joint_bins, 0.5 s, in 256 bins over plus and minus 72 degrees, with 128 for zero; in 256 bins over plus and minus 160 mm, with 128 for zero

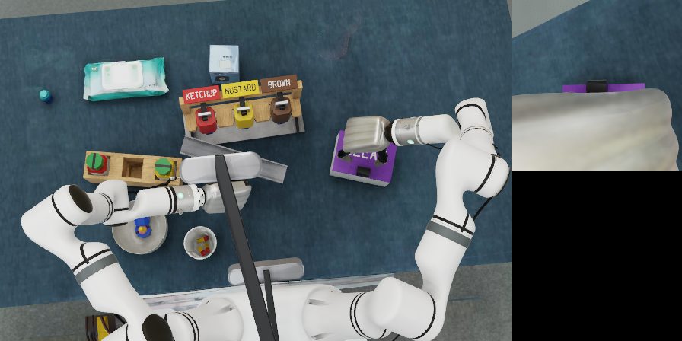R joints 65 -65 -27 -60 48 -67 222, 330 -258 118, -55 -4 -84, 30 92 -24, 53, tips -20 89 127, -33 138 146, -32 81 87, -42 81 67, -56 83 54. L joints -69 -77 13 -89 116 50 56, 327 59 106, 57 -6 -82, -36 -91 -19, 17, tips -4 97 115, 13 118 143, 18 80 84, 35 78 77, 50 82 63. Camera 63 27 1569, 18 -2 -98, -11 -99 0

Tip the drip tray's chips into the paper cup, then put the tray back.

128 128 128 128 128 128 128 143 128 128 128 128 128 128 128 128 128 128 128 128 128 128 128 140 104 114 140 107 119 139 0 128 128 128 128 128 128 128 128 128 128 128 128 128 128 128
